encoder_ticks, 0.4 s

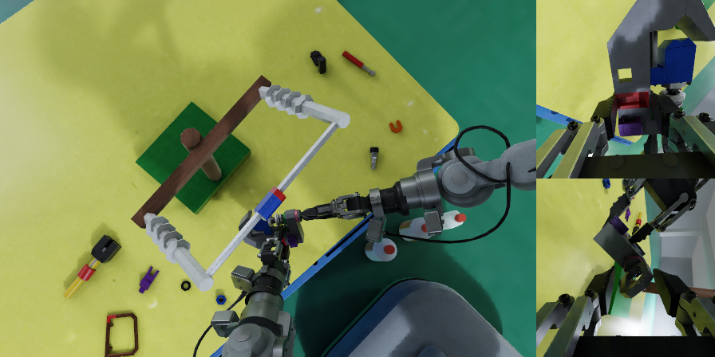R joints 12 30 -88 107 -21 1 17, 468 -28 141, 53 79 -33, 23 24 94, 46. L joints -45 -55 120 -108 147 -2 9, 473 38 94, 35 -61 -71, 74 -28 61, 34. Camera 463 91 957, 14 -13 -98, -67 -74 0
2182,2387,1048,3265,1812,2060,2238,46,1541,1423,3413,822,3724,2030,2147,34

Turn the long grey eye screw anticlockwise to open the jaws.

2104,2376,1132,3247,2304,2210,2155,46,1541,1423,3413,822,3724,2030,2147,0
